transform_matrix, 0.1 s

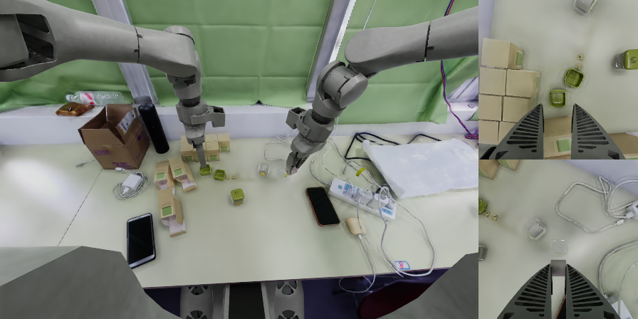R 330 -175 91, 12 6 -99, 48 -88 0, 24. L 379 157 83, 0 0 -100, -97 -25 0, 55. Base. Head 0 48. Camera -114 25 619, 67 -1 -74, 0 -100 1
right matrix: 0.868 0.483 0.117 0.330 0.479 -0.876 0.065 -0.175 0.134 0.000 -0.991 0.091; gripper: 0.024
left matrix: 0.245 -0.970 0.002 0.379 -0.970 -0.245 -0.002 0.157 0.002 -0.001 -1.000 0.083; gripper: 0.055
base: 0.000 0.000 0.000
head: 0.000 0.834

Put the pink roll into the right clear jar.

right matrix: 0.869 0.481 0.118 0.332 0.477 -0.877 0.065 -0.174 0.135 0.000 -0.991 0.091; gripper: 0.020
left matrix: 0.246 -0.969 0.006 0.382 -0.969 -0.246 -0.003 0.157 0.004 -0.006 -1.000 0.079; gripper: 0.054
head: 0.000 0.833
